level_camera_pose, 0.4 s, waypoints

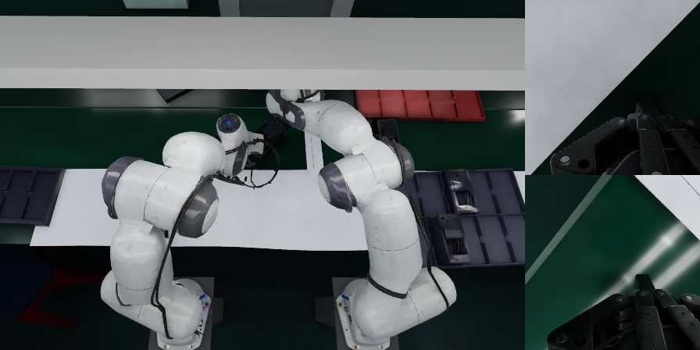R 108 1155 672, -7 100 -7, 66 -1 -75, 0. L -65 1155 507, 9 99 9, -65 0 76, 1. Camera 1184, 0 93 36, 100 0 0
R527789418493600493566499425000 L484789377509599509435500576001

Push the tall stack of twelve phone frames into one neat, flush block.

R535784407488599496525499403000 L476784386514599503475501597000
